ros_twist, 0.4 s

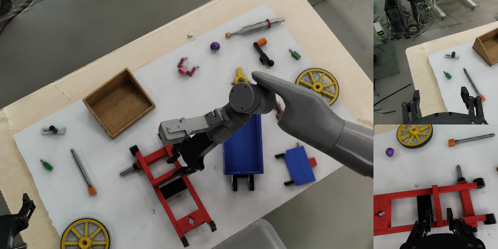R 384 -25 86, 0 71 -71, 99 -11 -11, 27. L 465 317 194, 78 -22 -58, -28 -96 -1, 70. Camera 189 64 1038, 27 -16 -95, -51 -86 0

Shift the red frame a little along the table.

right_twist: {linear: {x: -0.005, y: 0.019, z: -0.017}, angular: {x: 0.02, y: 0.01, z: 0.12}}
right_gripper: {position: 0.027}
left_twist: {linear: {x: 0.000, y: 0.000, z: 0.000}, angular: {x: 0.00, y: 0.00, z: 0.00}}
left_gripper: {position: 0.070}
